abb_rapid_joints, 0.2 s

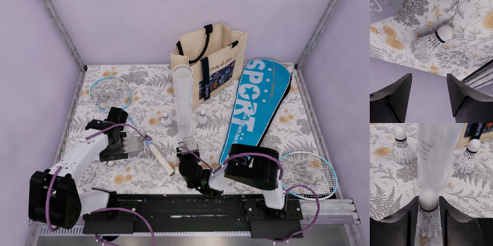R joints 74 113 36 64 63 8, 249 18 77, 98 17 -11, 18 -98 8, 30. L joints -13 70 46 -58 -15 68, 205 336 104, 17 22 -96, -96 -16 -21, 50. Camera -178 9 961, 51 1 -86, 0 -100 -2
T_ROB_R: MoveAbsJ [74.0,113.2,36.1,63.6,63.1,7.7], vmax, fine, tool0;
T_ROB_R: g_MoveTo 29.9;
T_ROB_L: MoveAbsJ [-12.6,70.3,45.7,-58.3,-14.7,67.7], vmax, fine, tool0;
T_ROB_L: g_MoveTo 49.5;

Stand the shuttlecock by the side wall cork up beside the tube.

T_ROB_R: MoveAbsJ [74.6,117.4,35.8,75.1,63.8,7.3], vmax, fine, tool0;
T_ROB_R: g_MoveTo 0.0;
T_ROB_L: MoveAbsJ [-13.0,69.4,44.0,-59.9,-14.2,79.4], vmax, fine, tool0;
T_ROB_L: g_MoveTo 50.4;
